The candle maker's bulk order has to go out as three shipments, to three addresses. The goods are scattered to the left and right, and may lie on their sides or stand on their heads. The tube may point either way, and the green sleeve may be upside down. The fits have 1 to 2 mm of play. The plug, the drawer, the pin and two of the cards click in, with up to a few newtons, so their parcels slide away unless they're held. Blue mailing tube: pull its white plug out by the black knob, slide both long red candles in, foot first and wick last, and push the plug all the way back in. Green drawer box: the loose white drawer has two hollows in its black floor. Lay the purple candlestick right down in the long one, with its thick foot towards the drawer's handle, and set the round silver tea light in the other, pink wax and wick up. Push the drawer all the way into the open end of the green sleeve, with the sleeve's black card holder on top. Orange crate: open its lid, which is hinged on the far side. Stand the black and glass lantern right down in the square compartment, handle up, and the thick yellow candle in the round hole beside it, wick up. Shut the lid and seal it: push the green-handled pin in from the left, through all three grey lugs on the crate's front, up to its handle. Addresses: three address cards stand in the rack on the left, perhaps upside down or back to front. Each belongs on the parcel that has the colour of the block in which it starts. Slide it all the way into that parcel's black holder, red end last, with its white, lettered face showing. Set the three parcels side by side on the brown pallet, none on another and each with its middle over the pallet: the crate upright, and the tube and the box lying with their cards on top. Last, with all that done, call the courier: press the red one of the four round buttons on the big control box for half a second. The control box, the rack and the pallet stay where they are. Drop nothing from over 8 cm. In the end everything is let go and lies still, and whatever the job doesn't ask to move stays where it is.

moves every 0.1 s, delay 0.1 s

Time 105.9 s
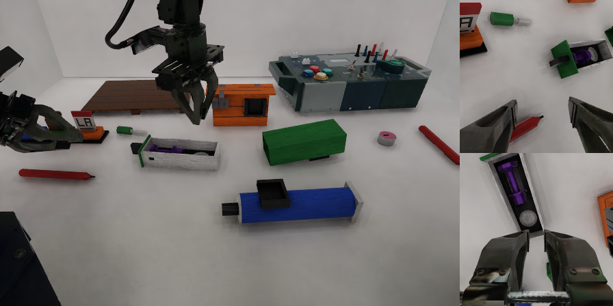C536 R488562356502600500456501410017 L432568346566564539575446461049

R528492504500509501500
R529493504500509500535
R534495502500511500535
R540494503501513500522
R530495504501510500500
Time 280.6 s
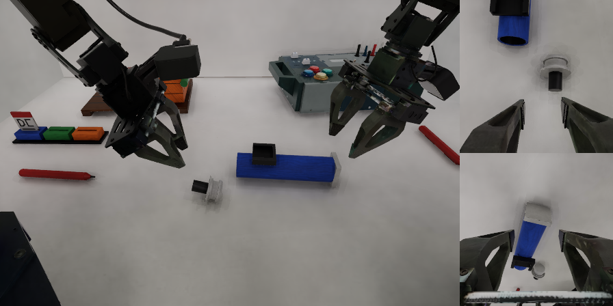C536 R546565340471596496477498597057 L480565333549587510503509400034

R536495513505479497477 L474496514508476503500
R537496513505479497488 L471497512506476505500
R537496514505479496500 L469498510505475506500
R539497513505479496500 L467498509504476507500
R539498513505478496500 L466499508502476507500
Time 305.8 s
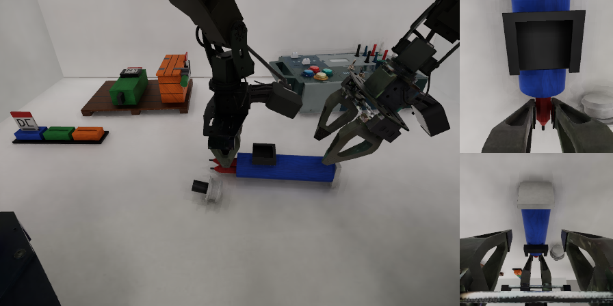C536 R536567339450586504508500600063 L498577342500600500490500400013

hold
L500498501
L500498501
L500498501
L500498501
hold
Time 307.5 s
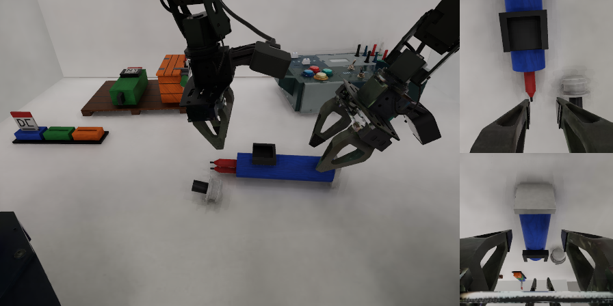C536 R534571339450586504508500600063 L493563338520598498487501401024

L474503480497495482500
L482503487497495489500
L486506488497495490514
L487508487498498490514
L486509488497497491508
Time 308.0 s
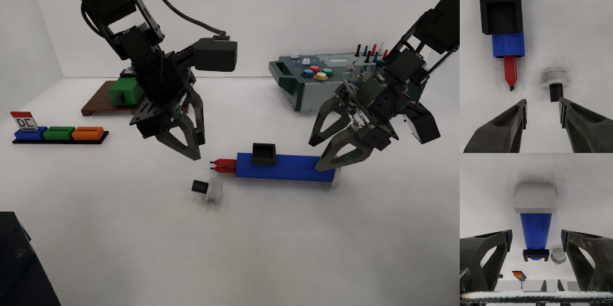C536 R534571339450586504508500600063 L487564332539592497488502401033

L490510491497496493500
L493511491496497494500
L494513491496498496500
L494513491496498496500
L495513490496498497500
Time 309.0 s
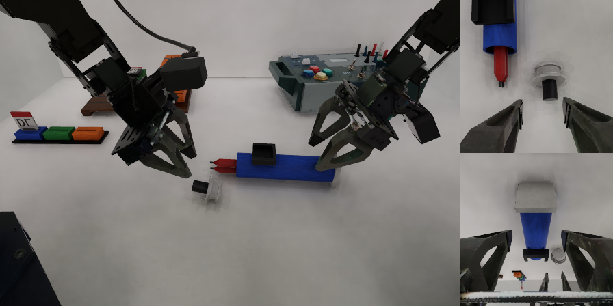C536 R534571339450586504508500600063 L484569330552585498491504400037

L496505493497500500500
L496504495
L499502497
L499501498
hold
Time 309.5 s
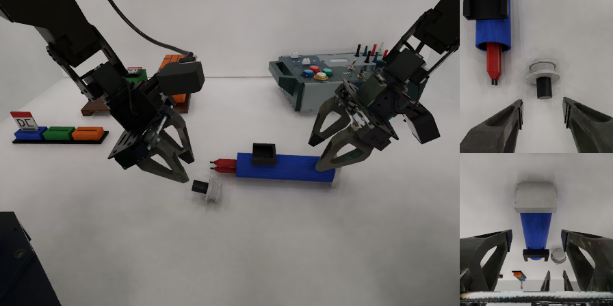C536 R534571339450586504508500600063 L483570329552585496491501400037

hold
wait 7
R497505501500500499500 L503505500500499500500
R494510501 L506511498500498500500
R491513502 L509513499
R491513502 L511512500
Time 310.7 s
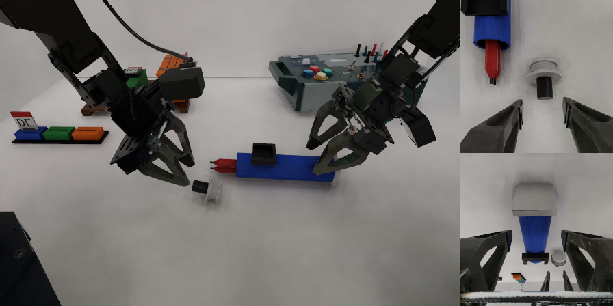C536 R533573339450587503508501600063 L483572329553585497493501400037

R493511502 L511510502
R496506502 L508505503
R496504502 L507504502
R496505502 L507505501
R496506502 L507506500
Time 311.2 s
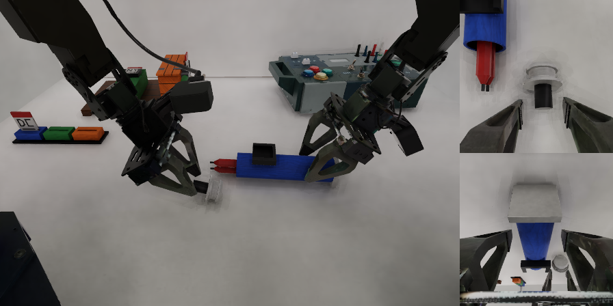C536 R531577339450587503508501600063 L485576328552585496494500400037

R496506502 L507506500
R495506501 L507507499
R496503501 L506504501
R498501501 L505501501
L504500502
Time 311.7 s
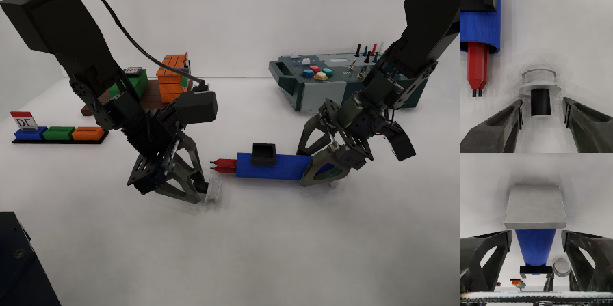C536 R529579340450587503508501600063 L487579327552585496494499400037

L504499502
L503499502
L504499502
L503500501
hold
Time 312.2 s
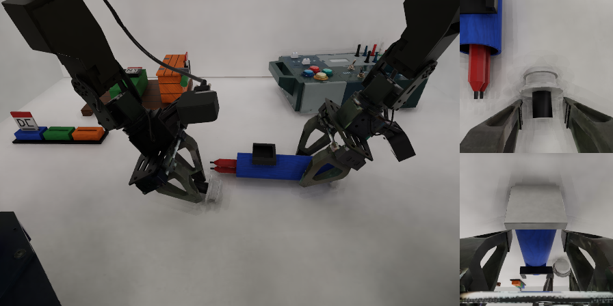C536 R529580340450587503508501600063 L487579327552585496493500400037

hold
hold
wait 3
R499499500501500500469 L500499500500500500470
R499499501501500500469 L501498502501500500470
R500499500500500500482 L499492498500500500483
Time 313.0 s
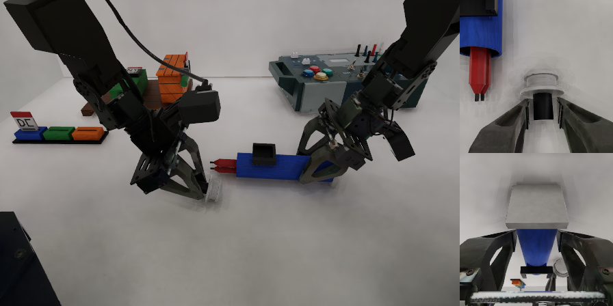C536 R529580340450587504508500600043 L488579328552585497493500400017

R501500500500501500490 L499486498500499500492
R500500499500500500490 L490484509500500496492
R500499500500500500490 L481485521499501491492
L481489520499499492490
L482495523500499493490
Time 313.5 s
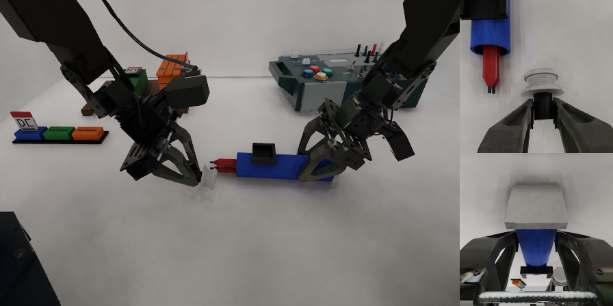C536 R529580340450587504509500600043 L483574332558582496494500400017

L486499519500502493490
L484501521499500493490
L487500518499499495490
L494503514500500495490
L500506510500500495490
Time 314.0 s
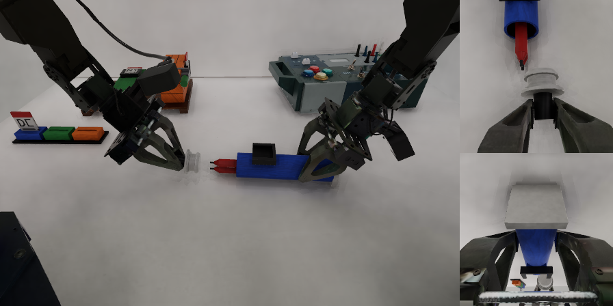C536 R529579340451587504508500600043 L478574339564577495492500400017

L502506509500500496490
L501505509499499497490
L501504509500499497490
L501504509500499496490
L500504509500499496490
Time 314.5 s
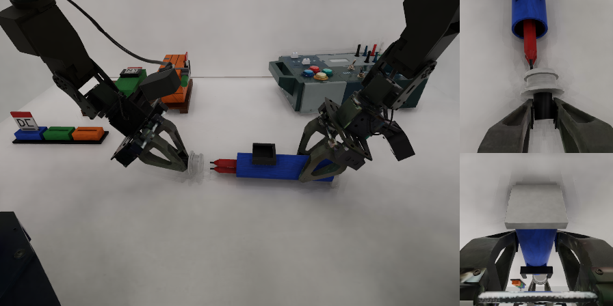C536 R529579340451587504508500600043 L480578342568573493490500400017

L500503508500499497490
L499501505
L499499503
L499498502
L498498502
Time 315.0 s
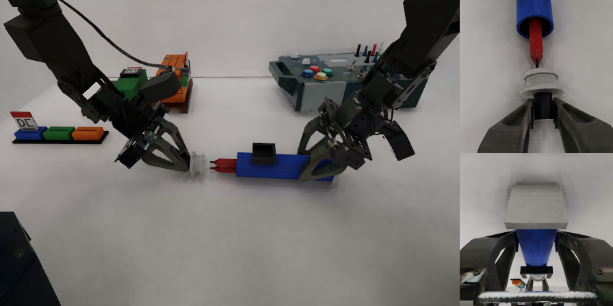C536 R529579340451587504508500600043 L480579343569572493490500400017

L498498502
L498498503
L499498502
L499499501
hold
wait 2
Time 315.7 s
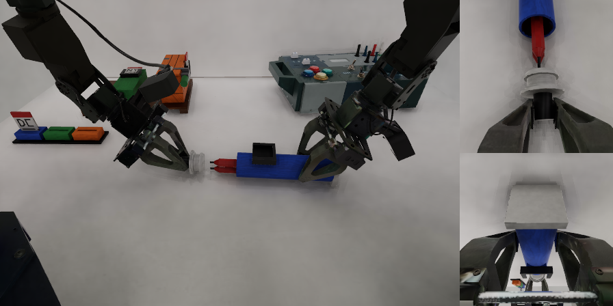C536 R529579340451587504508500600043 L480578344570571494491500400017

hold
L501500500
L501501500
L501502501
L502502501
L508503500
L515503498
L520502496
L522502495
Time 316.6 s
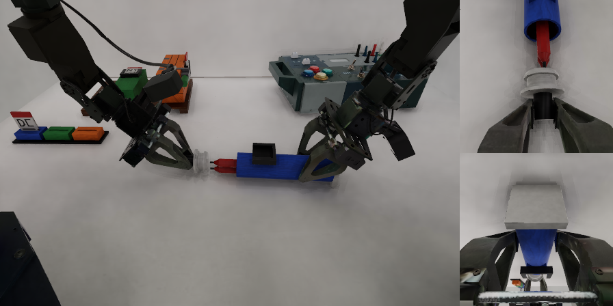C536 R529579340451587504508500600043 L483579344570571495492501400017

L520502496
L517502496
L514502498
L509502498
L509502498
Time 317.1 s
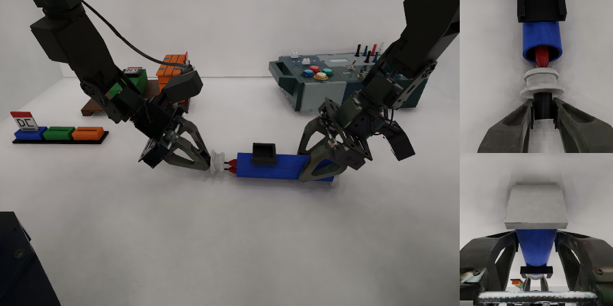C536 R529579340451587504508500600044 L490579344570571495491501400017

L509502497
L510502497
L510503496
L509503497
L507502497
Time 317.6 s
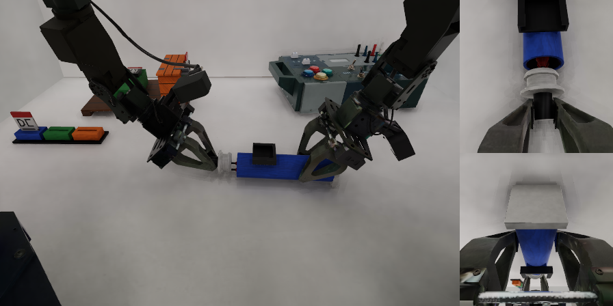C536 R529579340451587504508500600044 L492579344570571495491501400017

L504502498
L502502498
L502502498
L502501498
L502502498
L502502498
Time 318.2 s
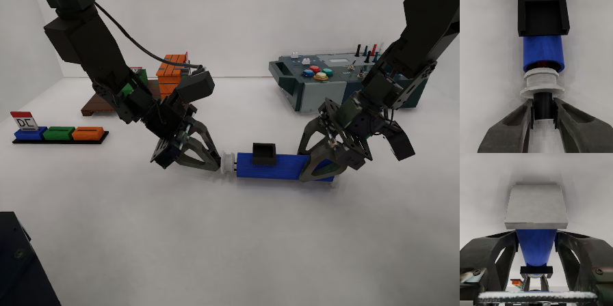C536 R529579340451587504508500600044 L494579343570571494491501400017

hold
hold
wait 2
L500501499
L502501497
L502501498
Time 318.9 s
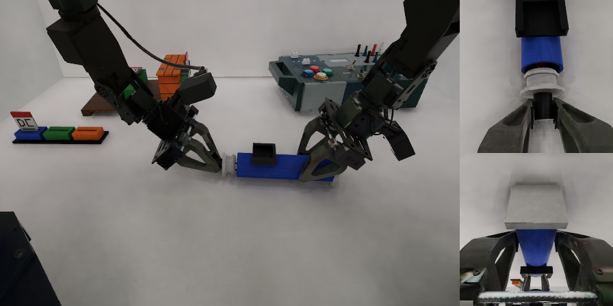C536 R529579340451587504508500600044 L494579343570571494491500400017

L501501499
L499501498
hold
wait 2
L501501499
L502500499
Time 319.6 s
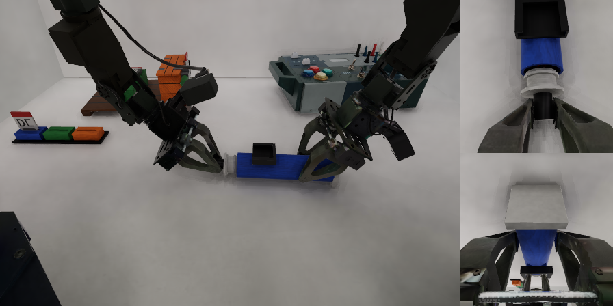C536 R529579340451587504508500600044 L495579343570571494491500400017

L502500498
L503500499
L505500498
L507500498
L507500498
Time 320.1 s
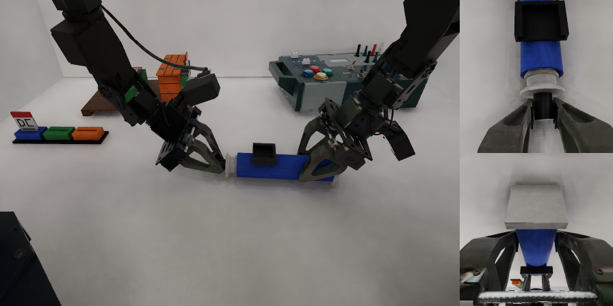C536 R529579340451587504508500600044 L496579343570571494491500400017

L508500498
L511500498
L500500500
L500500500500500500490
hold
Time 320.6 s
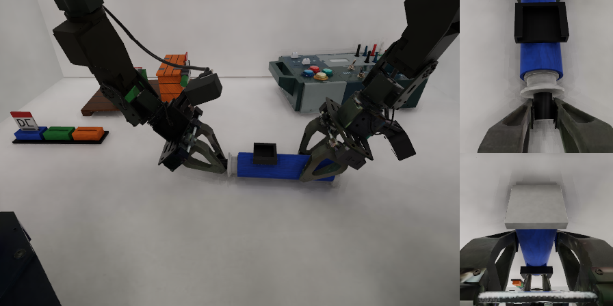C536 R530579340451587504509500600044 L496579343570571495492500400017

hold
L498500500
L495500500
L492501500
L491500500500501500490
L492501500
L494501501
L497500501
L497500501
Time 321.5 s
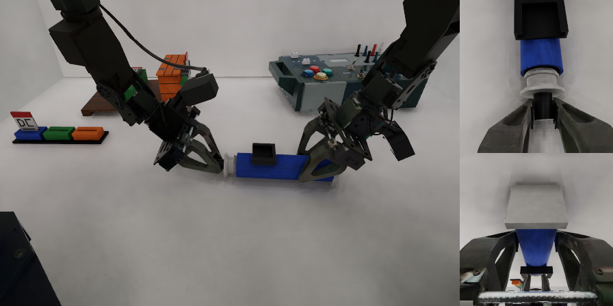C536 R529579340451587504508500600044 L495579343570571494490501400017

L497500500
L497500500
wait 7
L501500500
L502500499
L504500499
L504500498
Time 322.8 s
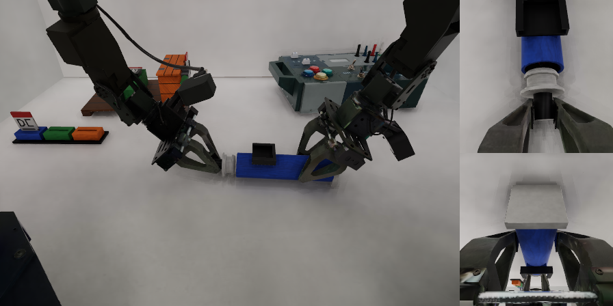C536 R529579340451587504508500600044 L494579343570571494492500400016

L505500498
L506500497
L508500497
L510500497
L510500498
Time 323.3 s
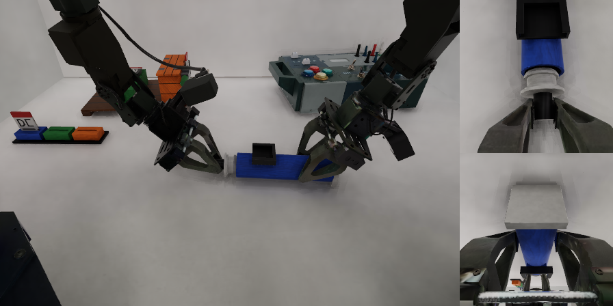C536 R529579340451587504508500600044 L495579343570571495492500400016

L511500499
L512500499
L512500498
L500500500500500500490
hold
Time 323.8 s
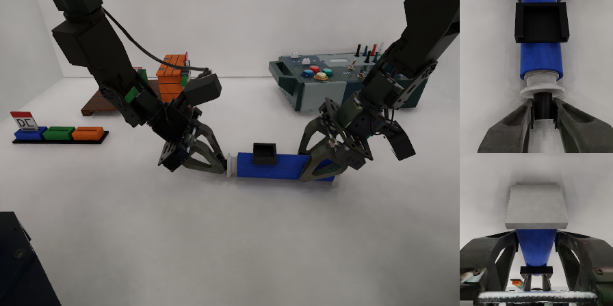C536 R530579340451587504508500600044 L496579343570571495493500400016

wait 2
L498501501
L495500502
L493500503501501500490
L492500503
L492500503
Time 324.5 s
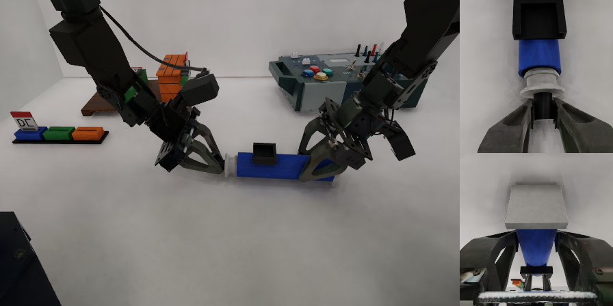C536 R529579340451587504509500600044 L495579343570571494492500400016

L495500502
L497500502
hold
hold
L499500502
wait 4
L501500500
L502500500
L503500499
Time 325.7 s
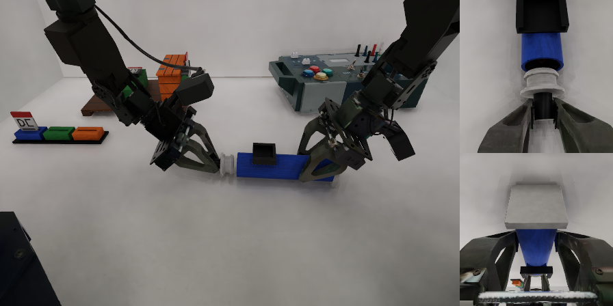C536 R529579340451587504508500600044 L493579343570571495492501400016

L504500499
L505500498
L507500498
L507500498
L507500497
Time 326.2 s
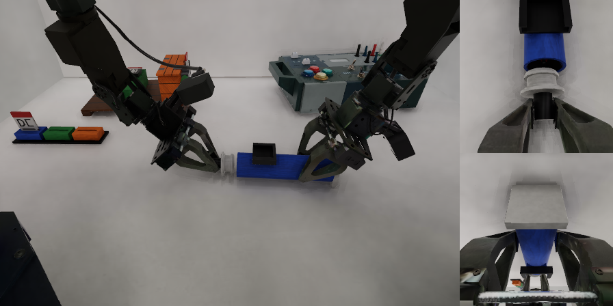C536 R529579340451587504508500600044 L493579344570571496493501400016

L507500496
L508500496
L511500497
L512500496
L511500497
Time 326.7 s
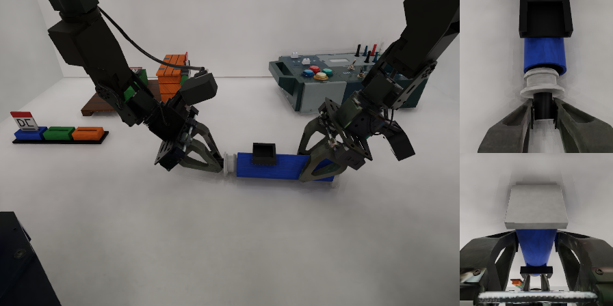C536 R529579340451587504508500600044 L495579343570571496494501400016

L512500496
L514500495
L515500495
L516500496500503500490
L500500500500500500490
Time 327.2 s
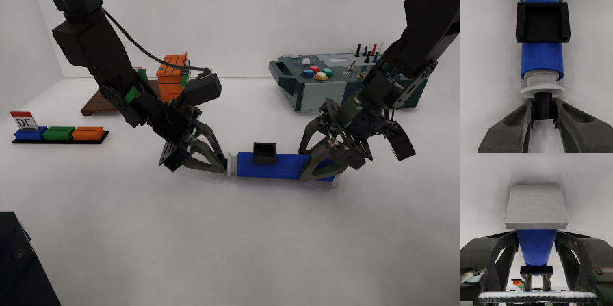C536 R530579340451587504509500600044 L496579343570571496494500400016

R499500498 L500500500
hold
R499500499
L499499500
R498500498 L495500500500501500490
L494500500
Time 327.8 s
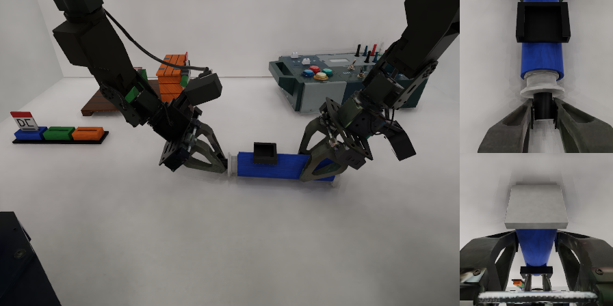C536 R529579340451587504509500600044 L496579343570571496494500400016

L492500499500502500490
L492499501
L491499500500502500490
R502500501 L495499499
R502500501 L498499499
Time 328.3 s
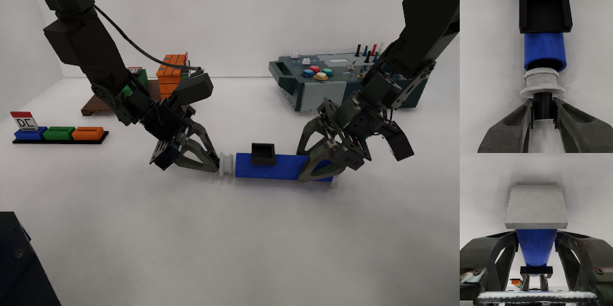C536 R529579340451587504508500600044 L493579344570571495492500400016

R502501501
R502501501
hold
hold
hold
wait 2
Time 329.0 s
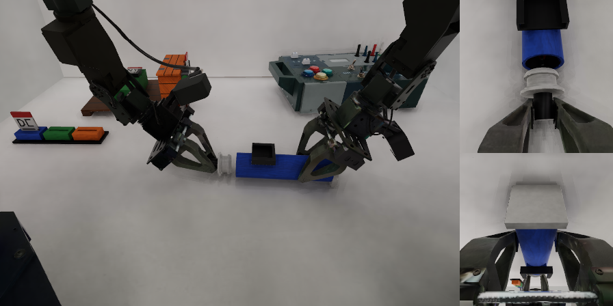C536 R529579340451587504508500600044 L492579343570571494491500400016

hold
L504499499
L507499498501502500490
L509499498
L509499498501502501490
L507499499
L505499500
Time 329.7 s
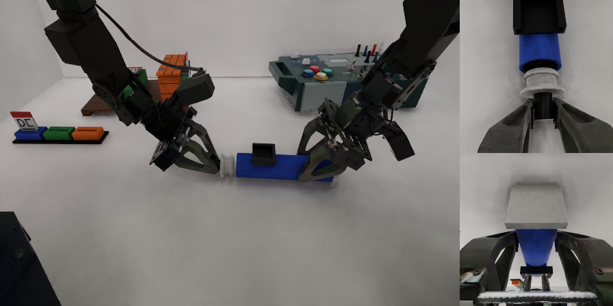C536 R529579340451587504508500600044 L493579342569572493490500400016

L504500500
L504499501
L503499501
L502499501
L501499502
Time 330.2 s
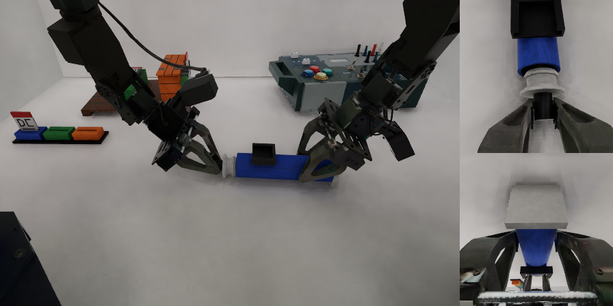C536 R529579340451587504508500600044 L494579342569572493489500401016

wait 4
L500500501
L501499501
L502500501
L503499501
L503499500
L503500500
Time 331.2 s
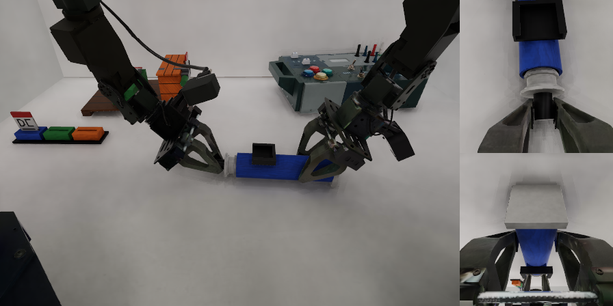C536 R529580340451587504508500600044 L495579342569572493489501401016

L505500500
L507500500
L507500500
L507500499
L508500498
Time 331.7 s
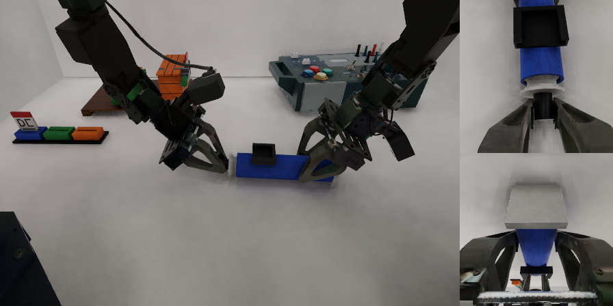C536 R529580340451587504508500600044 L497579343569572493490501401016

L509500498
L510500497
L511500498
L508501498
L508501499
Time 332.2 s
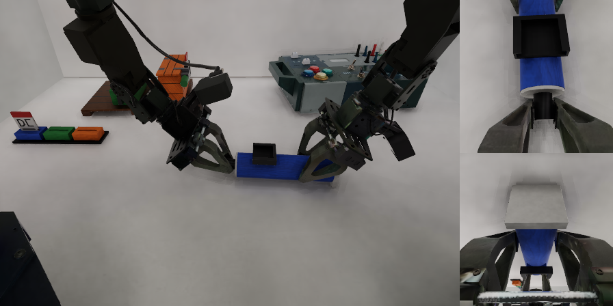C536 R529580340451587504508500600044 L500579342569572494490501401016

L511500497
L512500498
L514500497
R498499499 L500500500500500500490
R498499498 L500500500
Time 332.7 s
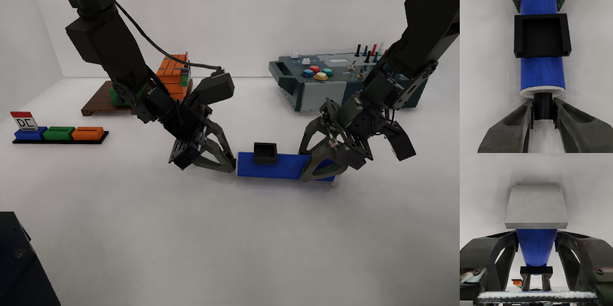C536 R530580340451587504509500600044 L500579343568573494490501400016

R498499498
R498499499
R498499498 L501499500500500500517
R498499499 L500499499500500500517
R498499499 L501499500500500500512
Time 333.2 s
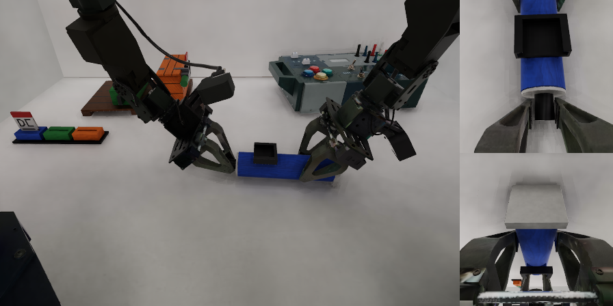C536 R529580340451587504509500600044 L500579343568573494490501400030

hold
R502500501 L495496499
R502500501 L490492498
R501499502 L484485500
L477481503
